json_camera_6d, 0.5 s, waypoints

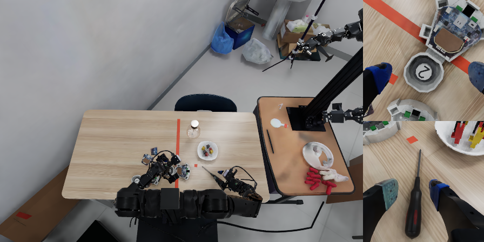R 203 313 1245, -68 -25 69, 64 -67 39, 36. L -55 271 1245, 33 17 93, 55 76 -34, 90. Camera 1291, 1 -49 -87
{"right": {"position": [0.203, 0.313, 1.245], "rotation": [-0.361, -0.701, -0.615, 0.638, -0.667, 0.386], "gripper": 0.036}, "left": {"position": [-0.055, 0.271, 1.245], "rotation": [0.765, -0.624, -0.160, 0.552, 0.763, -0.337], "gripper": 0.090}}

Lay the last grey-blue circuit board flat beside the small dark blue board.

{"right": {"position": [0.199, 0.300, 1.228], "rotation": [-0.335, -0.696, -0.636, 0.641, -0.662, 0.387], "gripper": 0.036}, "left": {"position": [-0.025, 0.270, 1.247], "rotation": [0.910, -0.355, -0.216, 0.234, 0.868, -0.438], "gripper": 0.091}}
